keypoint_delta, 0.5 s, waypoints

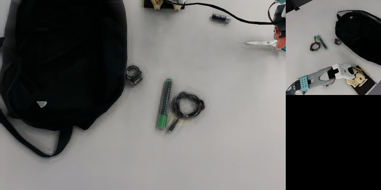R 313 503 239, 26 96 -13, 2 13 99, 24. Camera 534, -4 98 21, 100 4 0

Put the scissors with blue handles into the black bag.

R359454485476500496496493442
